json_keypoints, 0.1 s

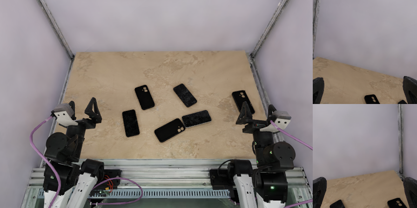R 171 -312 355, 99 -6 12, -4 -99 -16, 88. L 192 296 352, 100 -3 6, -5 -94 34, 88. Camera -157 28 950, 50 1 -87, 0 -100 -1
{"right": {"points": [52.5, -305.2, 340.8, 173.5, -258.9, 363.6, 169.3, -365.3, 346.8]}, "left": {"points": [72.7, 300.5, 345.2, 189.7, 245.7, 370.3, 195.3, 346.9, 333.5]}}

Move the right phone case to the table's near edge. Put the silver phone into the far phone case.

{"right": {"points": [62.2, -304.7, 343.0, 183.6, -255.5, 355.3, 180.3, -362.7, 344.4]}}
